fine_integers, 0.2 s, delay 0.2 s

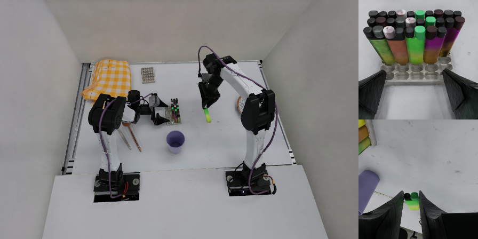R 342 -122 123, -5 27 -96, 21 -94 -28, 22. L 360 74 27, 9 -98 -16, -100 -9 0, 90. Camera -153 38 917, 47 -3 -88, -4 -100 2
34161,-12246,12327,-28419,-3155,262,2165,35982,7399,2698,14020,-12806,11914,9013

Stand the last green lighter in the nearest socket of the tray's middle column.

33567,-8625,16657,-25106,-6880,-2411,712,35963,7590,1754,14514,-12686,11727,8964
